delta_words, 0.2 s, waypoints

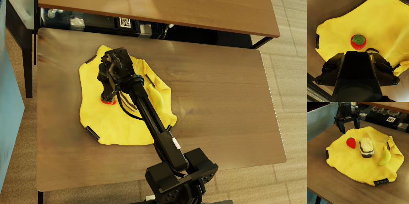R 152 635 248, 18 98 -8, 34 1 94, 50. Camera 721, 37 88 31, 92 -39 0

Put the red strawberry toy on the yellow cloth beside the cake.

R left 1 up 7 away 1 ccw 1 open 1
